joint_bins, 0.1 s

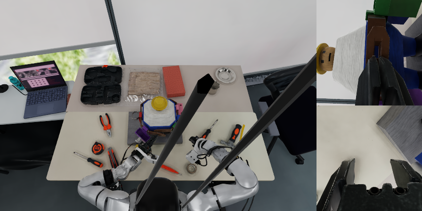R joints -97 -92 110 -18 -10 -12 36, 285 -186 86, 41 17 -90, 58 71 40, 46. L joints -32 58 -60 -37 39 27 7, 293 7 156, 74 -67 0, -2 -2 -100, 0. Camera -2 0 981, 49 -1 -87, -1 -100 0

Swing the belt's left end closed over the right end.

128 139 129 145 129 121 137 143 127 127 128 129 127 128 127 0
